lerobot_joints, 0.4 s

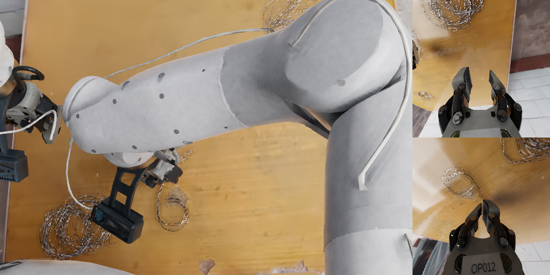R joints -10 -84 -31 -84 -50 -52 41, 336 17 24, -1 0 -100, 55 83 0, 1. L joints -17 -73 60 -87 120 -17 38, 406 193 101, -9 2 -100, 18 98 0, 39. Camera 76 -198 851, 35 16 -92, -3 -98 -19
{"right_j1.pos": -9.6, "right_j2.pos": -83.6, "right_j3.pos": -30.6, "right_j4.pos": -84.0, "right_j5.pos": -49.6, "right_j6.pos": -51.9, "right_j7.pos": 41.2, "right_grip.pos": 0, "left_j1.pos": -16.9, "left_j2.pos": -73.4, "left_j3.pos": 60.5, "left_j4.pos": -86.9, "left_j5.pos": 120.2, "left_j6.pos": -17.1, "left_j7.pos": 38.3, "left_grip.pos": 31}

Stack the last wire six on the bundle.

{"right_j1.pos": -6.2, "right_j2.pos": -85.5, "right_j3.pos": -34.9, "right_j4.pos": -84.0, "right_j5.pos": -48.2, "right_j6.pos": -49.4, "right_j7.pos": 37.7, "right_grip.pos": 12, "left_j1.pos": -16.9, "left_j2.pos": -73.4, "left_j3.pos": 60.5, "left_j4.pos": -86.9, "left_j5.pos": 120.2, "left_j6.pos": -17.1, "left_j7.pos": 38.3, "left_grip.pos": 31}
